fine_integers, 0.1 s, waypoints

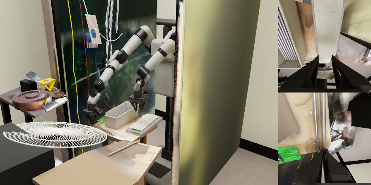R 585 -138 31, 10 5 -99, 100 -2 10, 7. L 406 104 133, 0 4 -100, -19 98 4, 35. Camera 1645 1198 853, -71 -62 -34, -66 75 0
58536,-13786,3137,22066,21785,1596,718,40583,10390,13269,-3074,31224,679,3535

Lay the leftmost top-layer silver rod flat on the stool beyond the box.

58305,-13577,2039,22088,21851,1639,0,38476,9201,11360,-3290,31198,1548,3638
